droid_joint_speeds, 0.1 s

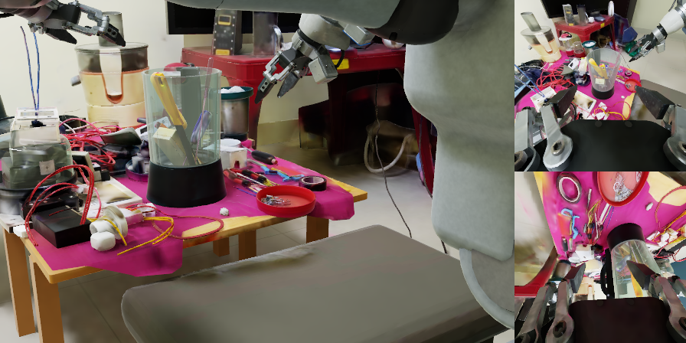R joints 50 59 -83 105 -37 22 -48, 568 4 198, 56 24 -79, -40 92 0, 77. L joints -51 -10 80 -80 -68 16 65, 546 338 319, 45 -76 -47, -86 -51 0, 101. Camera -410 625 398, 82 -50 -29, -52 -85 0

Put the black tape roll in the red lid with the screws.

[-0.07, -0.09, -0.14, -0.16, -0.19, 0.52, 0.40, 0.23, 0.00, 0.00, 0.00, 0.00, 0.00, 0.00, 0.00, 0.00]
